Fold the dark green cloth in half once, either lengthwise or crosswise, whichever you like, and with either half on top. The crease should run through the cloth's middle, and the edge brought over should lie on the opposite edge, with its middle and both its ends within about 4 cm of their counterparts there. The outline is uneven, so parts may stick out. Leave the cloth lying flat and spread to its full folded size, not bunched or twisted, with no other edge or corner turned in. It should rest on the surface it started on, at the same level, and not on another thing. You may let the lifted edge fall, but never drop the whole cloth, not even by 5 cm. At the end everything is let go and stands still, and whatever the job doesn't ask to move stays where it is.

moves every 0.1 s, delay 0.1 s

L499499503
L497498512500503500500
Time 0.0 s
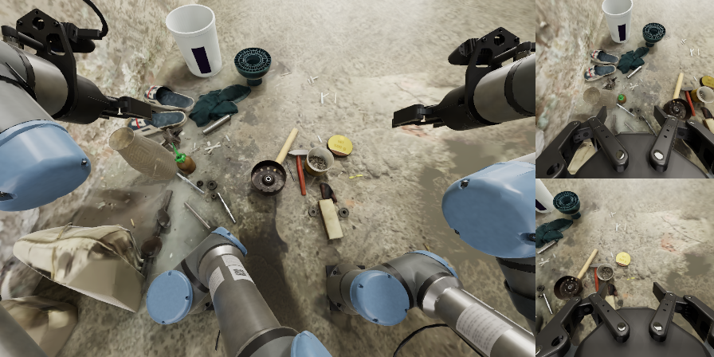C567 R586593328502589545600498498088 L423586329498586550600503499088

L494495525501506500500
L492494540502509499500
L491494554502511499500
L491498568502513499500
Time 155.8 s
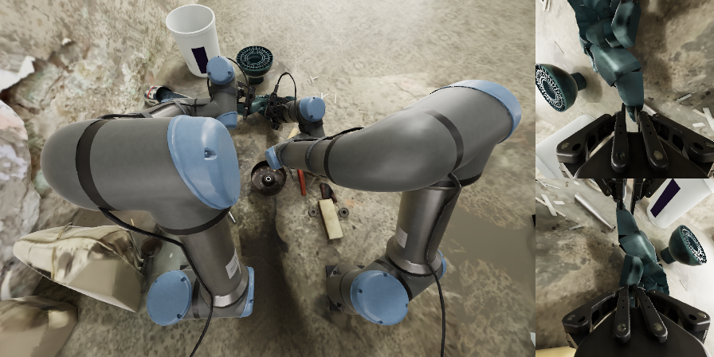C567 R503673405457572555529454584009 L463665413496589545472542414018

R502513492497502499491 L502505496
R502513492497502499491 L503505496
R503514492497501499491 L503505496
R503514492 L503505496499501500490
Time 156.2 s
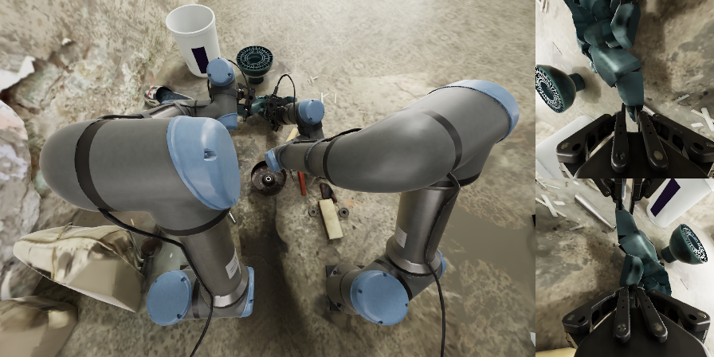C567 R502673404458572555530454583009 L463666412496589545472542414018

R503513494 L503505496
R503513494497501499491 L503504496
R503513494497501499491 L503504496
R503513494497501499492 L503503497
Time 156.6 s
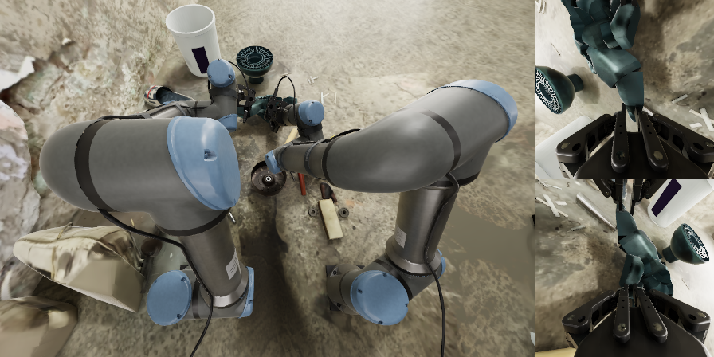C567 R502674403457572555530454584009 L463667411496590544471541414018

R504513494 L503504498
R504513494 L503504498500501500490
R504513494498501498492 L503504497
R503513494498501498492 L503504496
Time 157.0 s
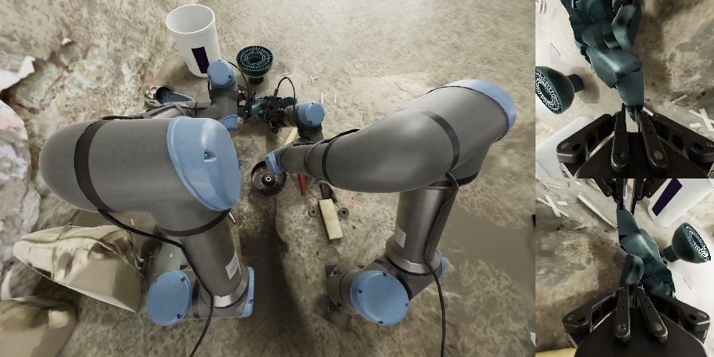C567 R502675402457572555531455584009 L463667410496589544471542414018

R503512494498501498492 L503504497
R503512495 L503504497
R503511495 L502504497499501500490
R503511495 L502504497
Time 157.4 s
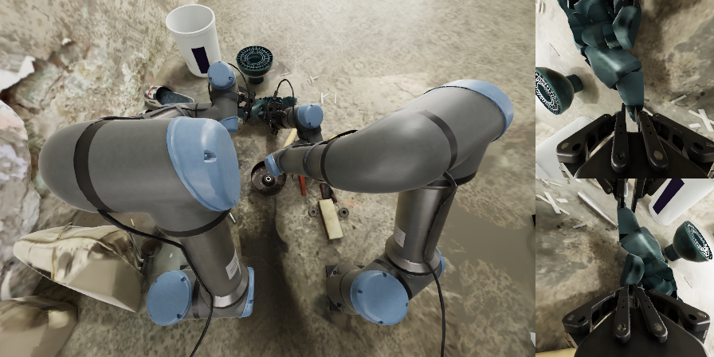C567 R502676401458572555531455584009 L463667410496589545471542414018

R503510495 L503503498
R503509496 L503502499
R503508497 L503502499
R503508497 L502502499
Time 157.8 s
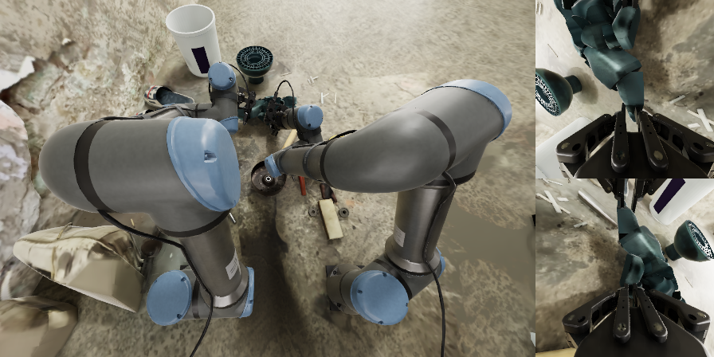C567 R502677401458573555531455584009 L463668409496590544470541414018

R503507497 L502502499
R502507497 L502502499
R502507497 L502502499
R502507497 L502502499
R503507497 L502502499
R503507497 L502502499
R502506497 L502502499
R502506497 L502502499
R502506497 L502502499
R502506497 L502502499
R502506498 L502502499
R502506498 L502502499
R502506498 L502502499
R502506497 L502502499
R502506498 L502502499
R502506498 L502502499
R502505498 L502502499
R502505498 L502502499
R502505498 L502502499
R502505498 L502502499
R502505498 L502502499
R502501495499500498492 L502502497
R502496493500498497492 L502502495499499499490
R502494489501496494492 L501501490498497498490
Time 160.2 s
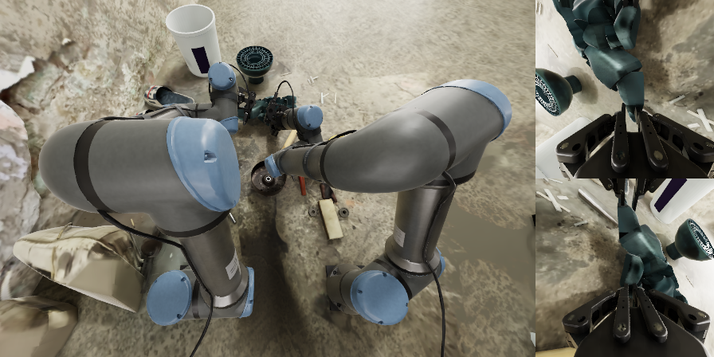C567 R503677400459573554530455584009 L463668409496590544470541414018

R500494488502494493492 L500501488497495497490
R500496486503492491492 L499502484496495496490
R499497485504491491492 L499503483496494496490
R499499488503493493492 L499503486497495497490
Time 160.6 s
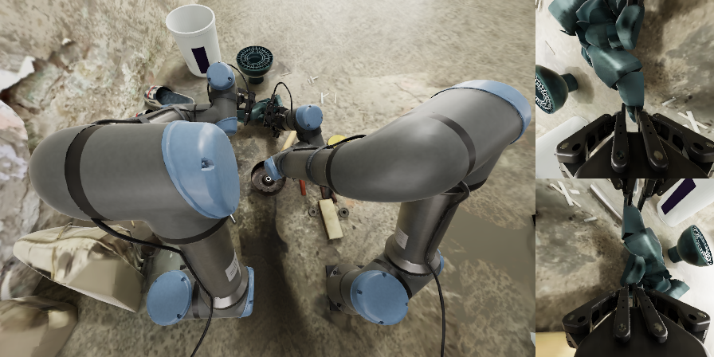C567 R503675397462575554522451584009 L463668406496591541475539411018

R499500488503493492492 L499503487497495497490
R500500488503492491492 L499504486496495497490
R500500489503493492492 L500504487497495497490
R500500489503493492492 L500504487497495497490
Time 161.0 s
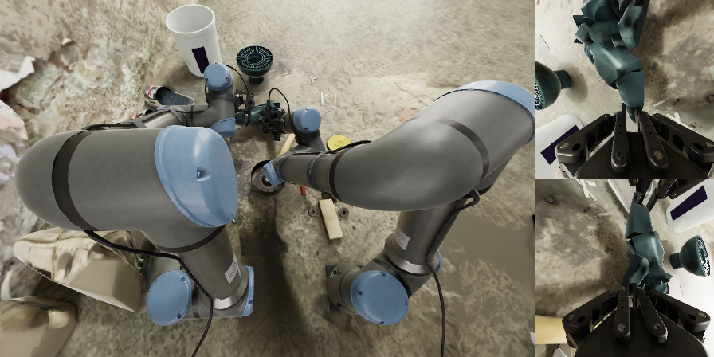C567 R503675393465577554508445583009 L462668401497593538482537409018

R499500488503493492492 L499505486497495497490
R499500489503493493492 L499505487497496497490
R498501491503494494492 L499506488497496498490
R497501492503494493492 L498506488497496498490
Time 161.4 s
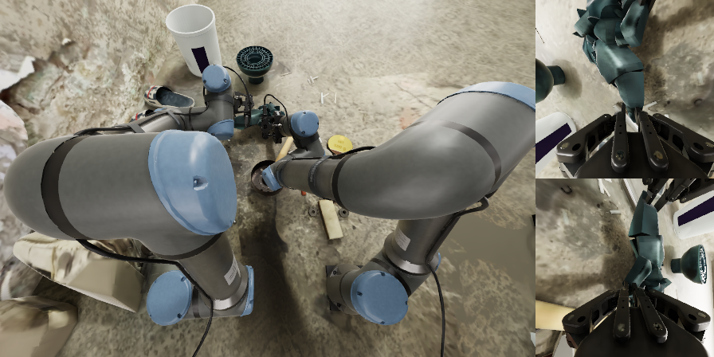C567 R503675389468578554495441581009 L462669396498594534490534406018

R496501491503493492492 L497506487496495497490
R497501494502495495492 L499505491498497498490
R497501495501496497492 L499505493498497498490
R495500495501497497492 L498505493498498498490
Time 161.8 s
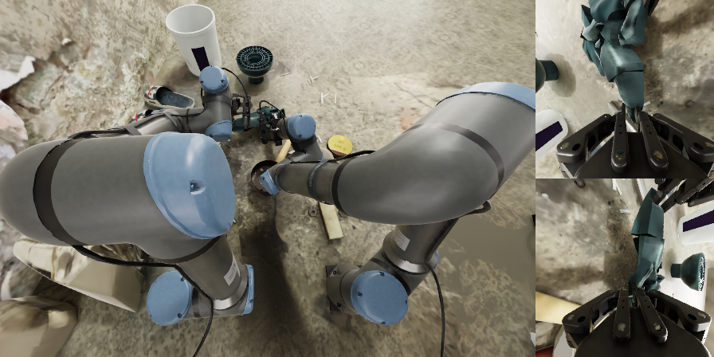C567 R503675387470578555485440578009 L460670393498595531495531405018

R494500494502496496492 L496505491498497498490
R495499495502497496492 L496505492498498498490
R496499496502497496492 L497505492498498499490
R496499497501497497492 L497504494498498499490
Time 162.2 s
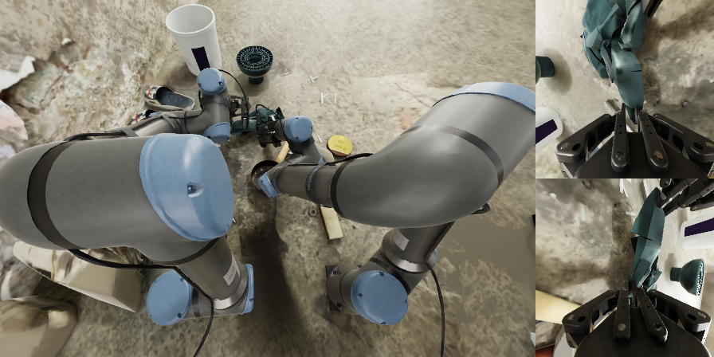C567 R501675385471578555479439576009 L459671391499595530499530405018

R498500498501498498492 L498503495
R498500498501498498492 L498503495
R498500498 L498504495499499499490
R497500498501498498492 L497504495
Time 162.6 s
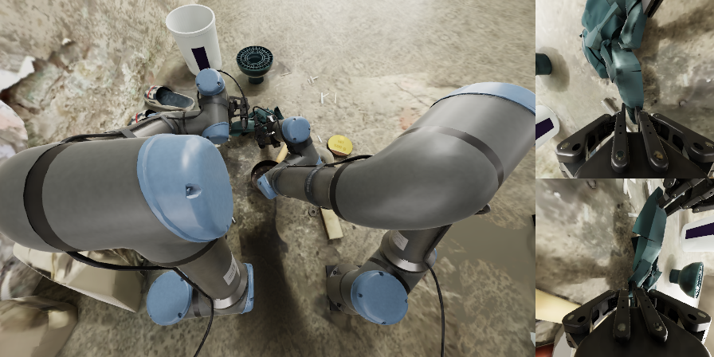C567 R500675385472579555475439575009 L458671389499596529500529404018

R497500498501498498492 L498504496499498498490
R497500498501498498492 L498503495
R498500498 L498503496
R499500498500499499492 L498503496498499499490
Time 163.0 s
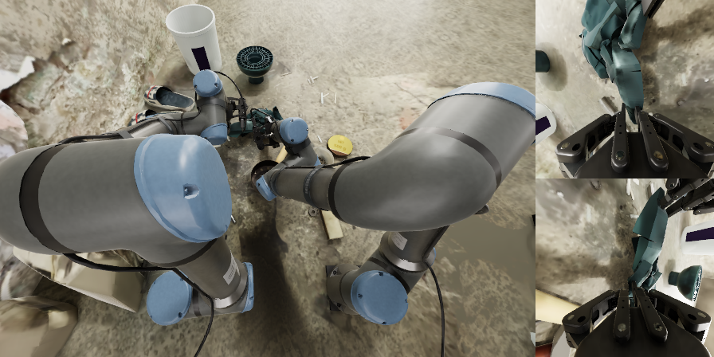C567 R499675384473579556472438574009 L457672388499596528503528404018

R499500498500499498492 L499504496
R498500498 L499503496
R498499499501499499492 L499503497
R498499499 L499503497
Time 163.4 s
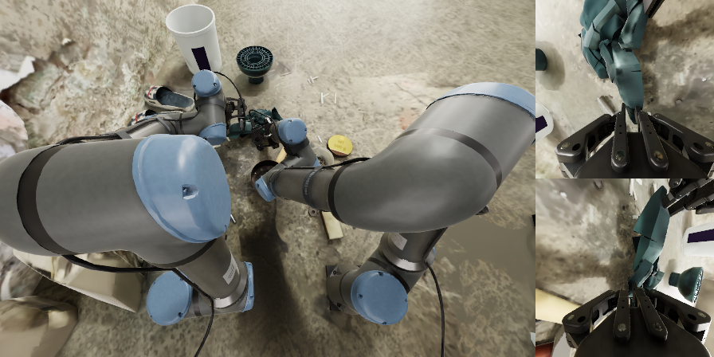C567 R499676383474579555470439573009 L456672387500596527504527404018

R498499499501498499492 L499503497
R498501498 L499503497499499499490
R498500498501498498492 L499503497
R498500499 L499503496
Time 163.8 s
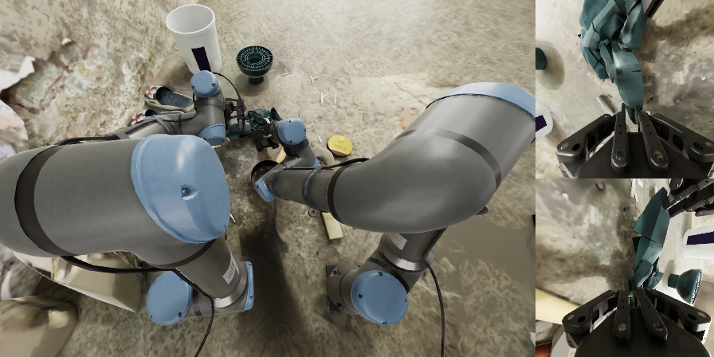C567 R498676383473579555469438572009 L456672387500596527504527404018

R498500499 L499503496499499499490
R499500499500499499492 L499503497
L500503498
L500503498
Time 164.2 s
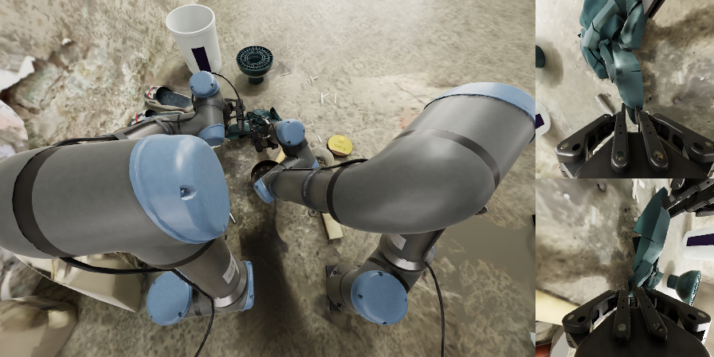C567 R497676383474579556467438572009 L455673386500596527505527404018

L501503498
L500502498
hold
hold
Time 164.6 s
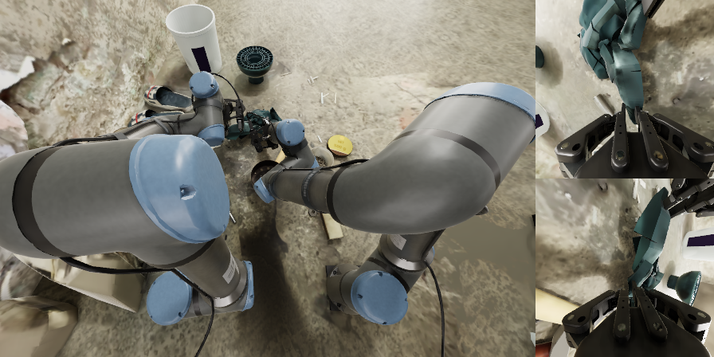C567 R497676383474579556466439571009 L455673386500596526506526404018

hold
hold
R500500500500500500525
R500500500500500500525
R500500500500500500525
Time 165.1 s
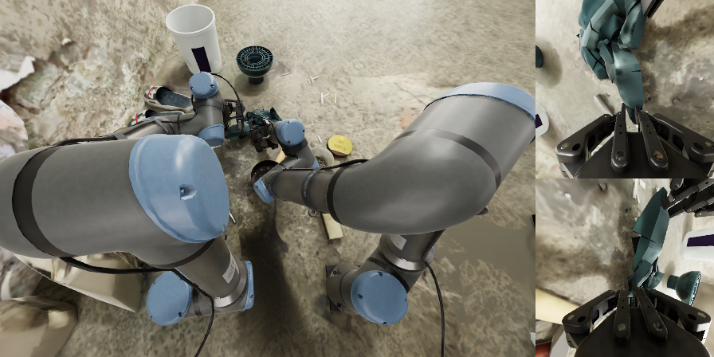C567 R497676383474579556466439571014 L455673386500597526506526404018

R500500500500500500514
hold
hold
hold
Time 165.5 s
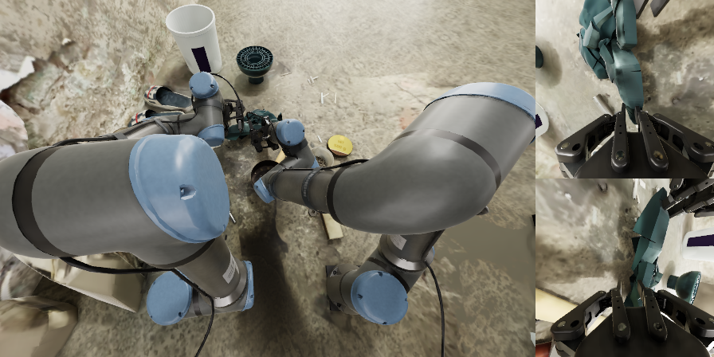C567 R497676383474579556466439571034 L455673386500597526506526404018

hold
hold
hold
hold
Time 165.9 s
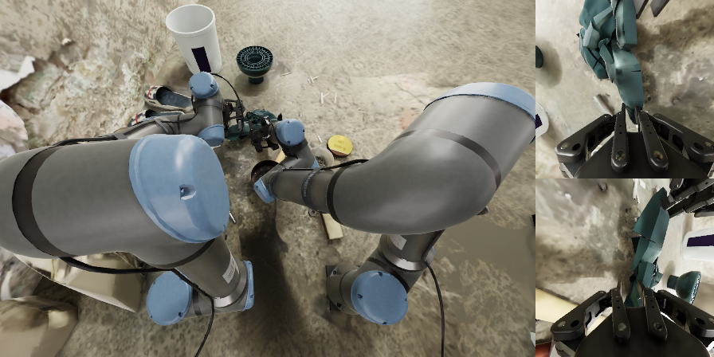C567 R497676383474579556466439571034 L455673386500597526506526404018

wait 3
R502491495
R505482490
R508475486
R510476487
R515476490498501501500
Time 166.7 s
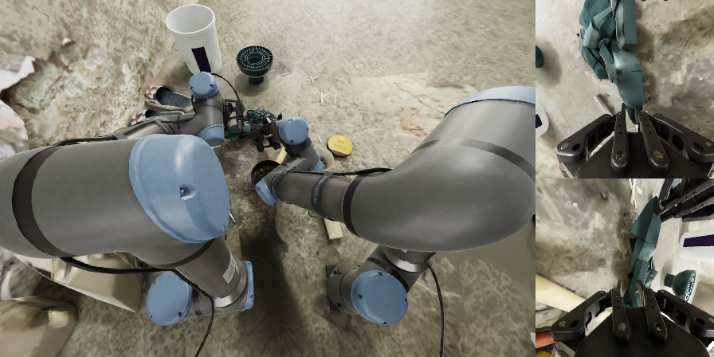C567 R499669380474579556466438571034 L455673386500597526506526404018

R519477493495501503500
R531473497490502507500
R538468499486501510500
R547462500483502511500
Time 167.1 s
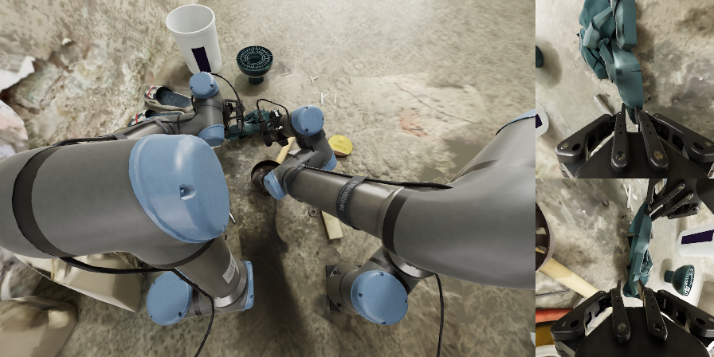C567 R505662377471581551469441575034 L455673386500597526506526404018

R548460500483502511500
R537472501488502508500
R524483503493501505500
R514493503496500502500
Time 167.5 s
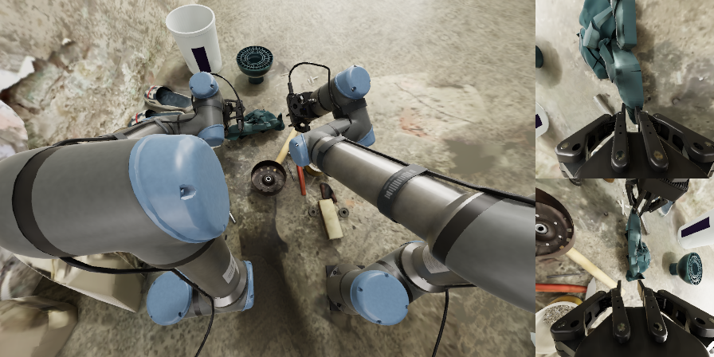C567 R522648377461585535478455586034 L455673386500597526506526404018

R515492504496500502500
R515493503496500503500
R515492503496501503500
R514493503496501503500
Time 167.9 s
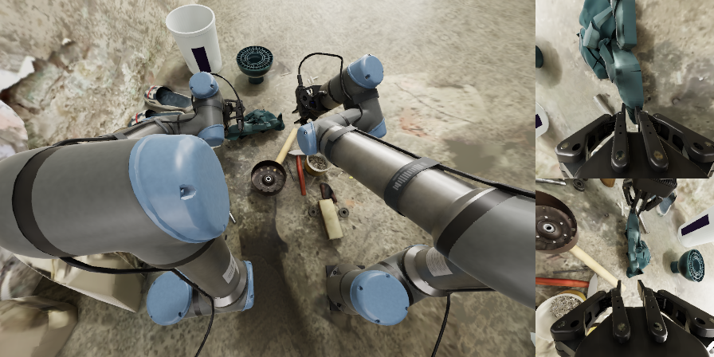C567 R527645379458586531480458589034 L455673386500597526506526404018

R511494503497500502500
R512495504497500502500
R513497505496500502500
R515497507496501502500
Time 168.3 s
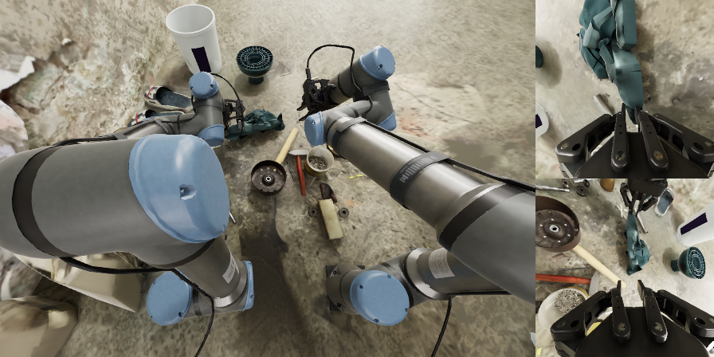C567 R531642380456586527481461590034 L455673386500597526506526404018

R515497507496501503500
R515497506496501503500
R515497506496500503500
R514497507496500502500
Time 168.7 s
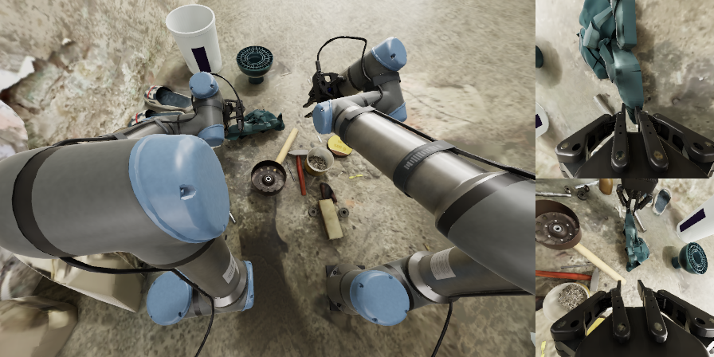C567 R536641382453585524483465592034 L455673386500597526506526404018

R513497506496500502500
R513497506496501502500
R514497506496501502500
R515497507496501502500
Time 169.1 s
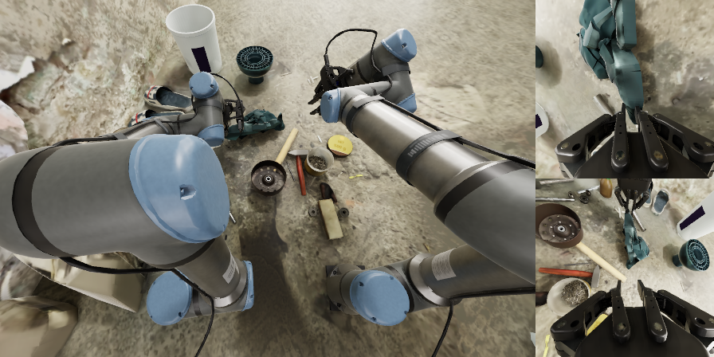C567 R541639384451585520484469594034 L455673386500597526506526404018

R515497507496500502500
R514497506497500503500
R514496506497500503500
R515497506496501503500
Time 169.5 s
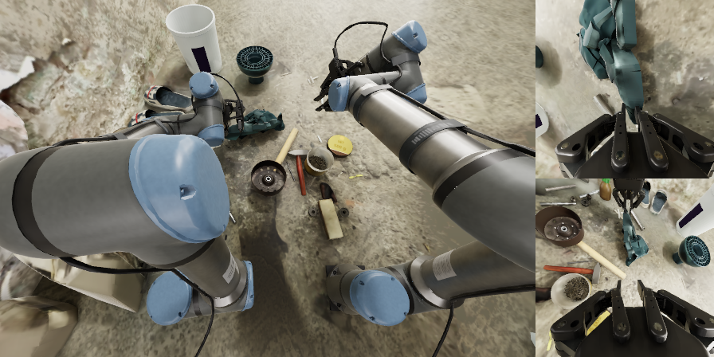C567 R546638387449584516485473595034 L455673386500597526506526404018

R514497506496500502500
R514497506496500502500
R514497507497500502500
R515497507496501502500
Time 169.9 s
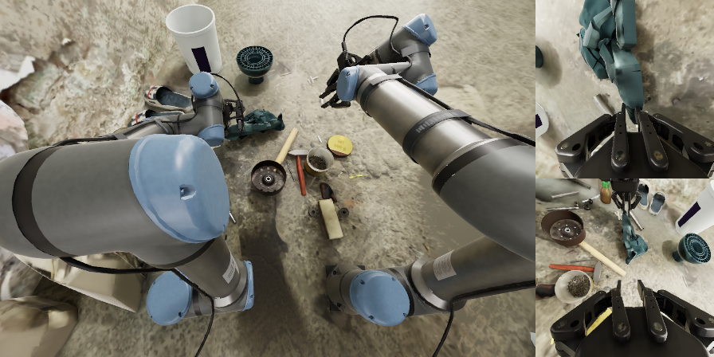C567 R551636389446583513486477596034 L455673386500597526506526404018

R515497507496501502500
R515496506496501502500
R515497507496500503500
R515497506496500503500
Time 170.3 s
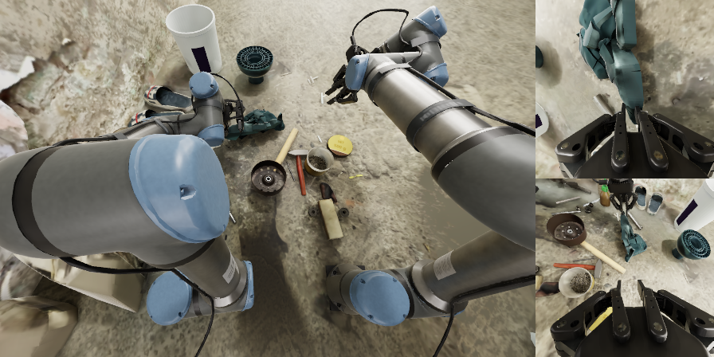C567 R556634391444583509488481597034 L455673386500597526506526404018

R513497507497500502500
R514497506497501502500
R514497507497501502500
R515497506496501503500
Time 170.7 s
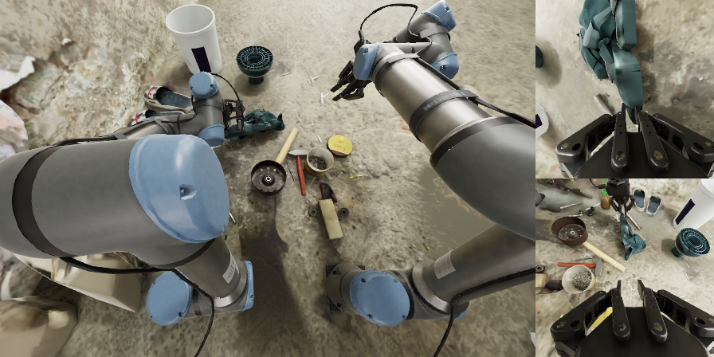C567 R561633394442581506488484598034 L455673386500597526506526404018

R514497506496500502500
R515497506496500502500
R515496507496500502500
R515497507496501503500
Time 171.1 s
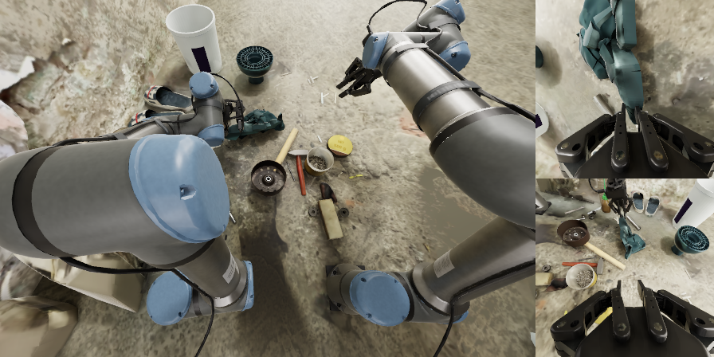C567 R566631396440580503489489599034 L455673386500597526506526404018

R514497506496501503500
R513498506497501502500
R511498505497500502500
R510498505
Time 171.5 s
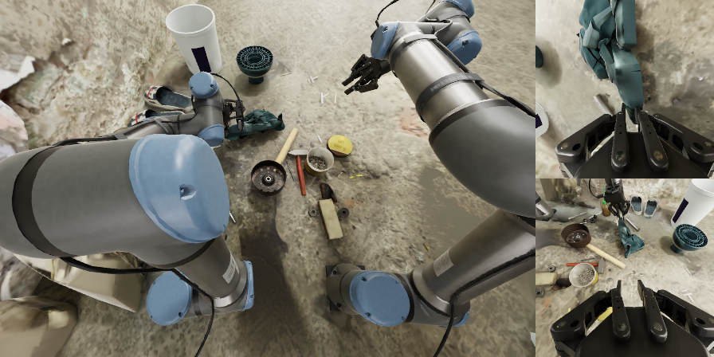C567 R571629398437578500490492599034 L455673386500597526506526404018

R510498504498500502500
R509499504498501501500
R508499503
R507500503498500501500
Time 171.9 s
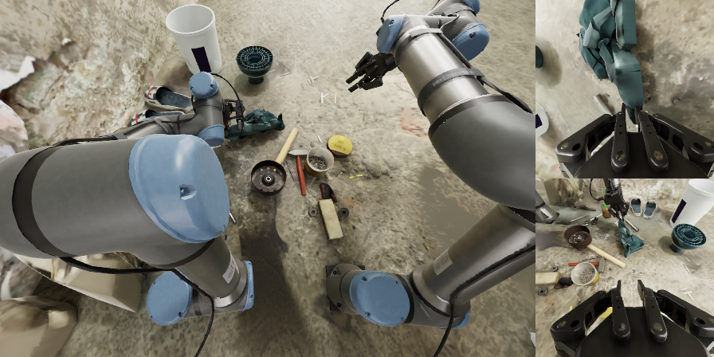C567 R574628400436577498491494599034 L455673386500597526506526404018

R507500503
R506500503498500501500
R505499502
R505500502498501501500
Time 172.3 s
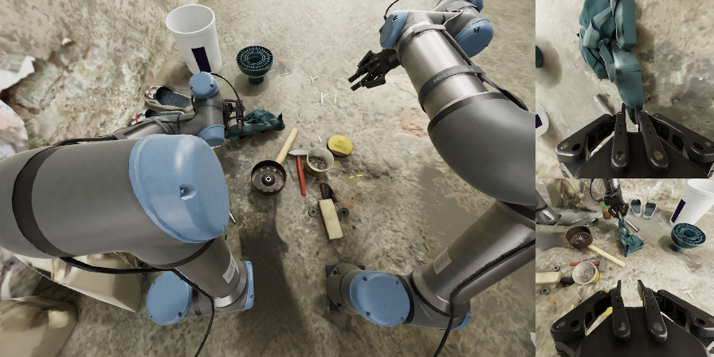C567 R576628401435576497490496599034 L455673386500597526506526404018

R505501502
R505501502
R504500502499500501500
R504500501
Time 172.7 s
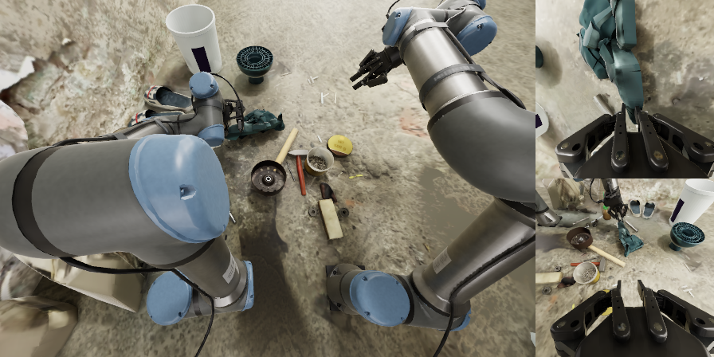C567 R577627401435576496491497600034 L455673386500597526506526404018

R503500501
R503501501
R503501502499500500500
R504501501
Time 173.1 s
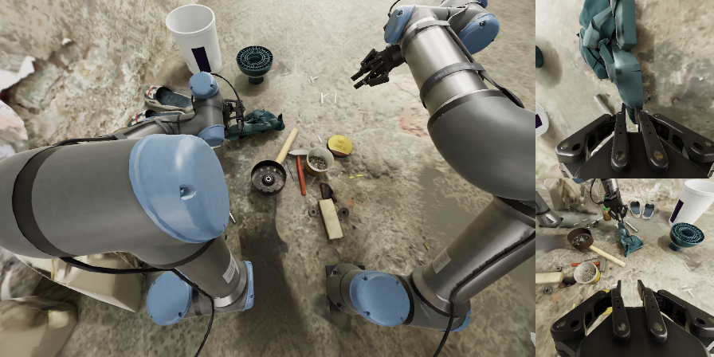C567 R578627402434575496491498600034 L455673386500597526506526404018

R504501501498500501500
R503501501
R503501502
R503501501
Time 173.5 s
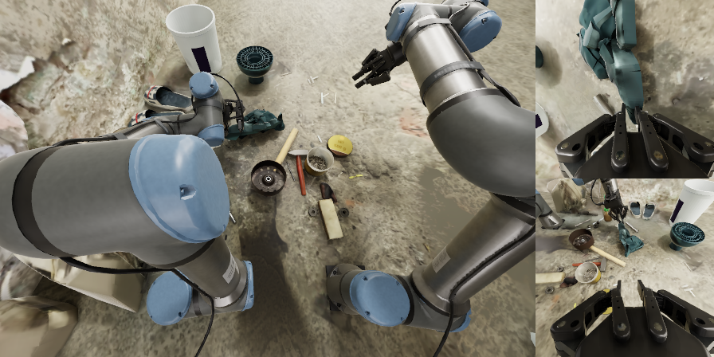C567 R579627402434575494491499600034 L455673386500597526506526404018

R504501501
R503501501
R502501501
hold
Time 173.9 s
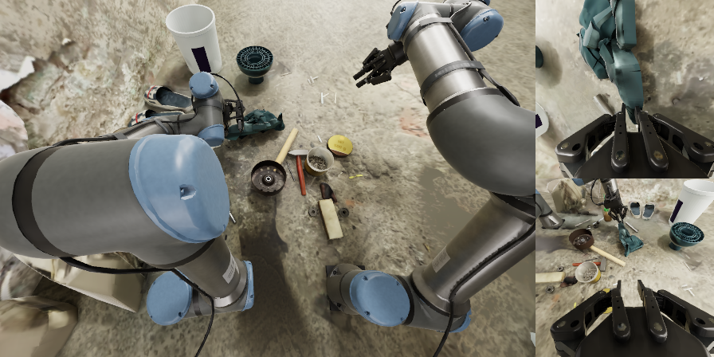C567 R580626403434575494491499600034 L455673386500597526506526404018

hold
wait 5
L501495503506503503490
L502489506511507506490
L503484508515510509490
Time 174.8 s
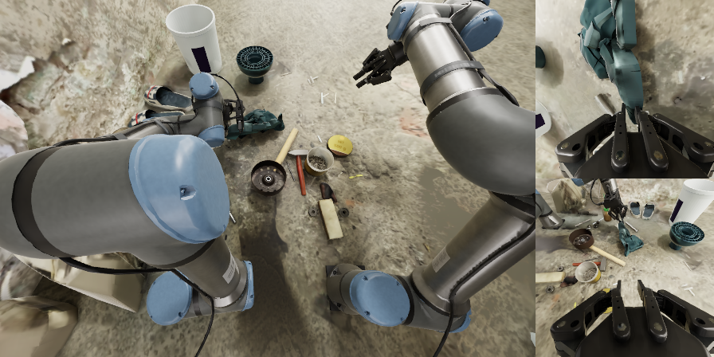C567 R580627403434575494491500600034 L455672386499595530503530405018

L503483508515510509490
L503483508516509508490
L503482508516509508490
L503480509516509508490
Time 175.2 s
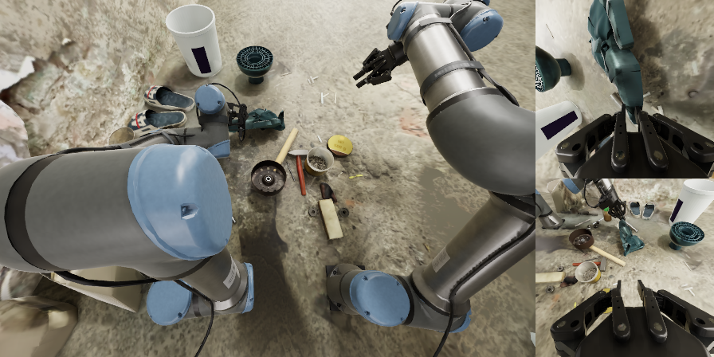C567 R580627403434575494491500600034 L456666390494587548488547413018

L503479509516510509490
L503478509516510508490
L503479509515510508490
L503479510513508511490
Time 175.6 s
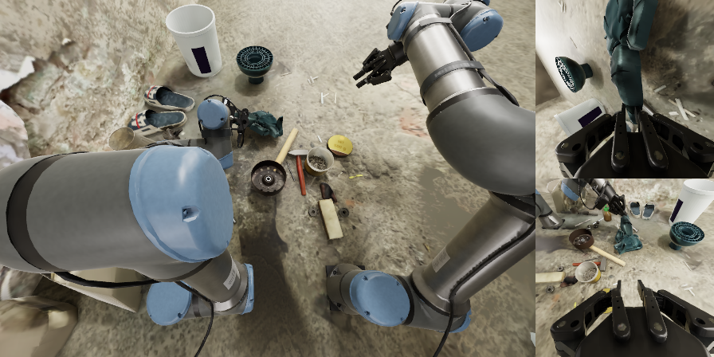C567 R580627403434575494491500600034 L456659393492576564474560425018

L501480510512507513490
L501476512511506515490
L500472514511507515490
L501469515511506516490
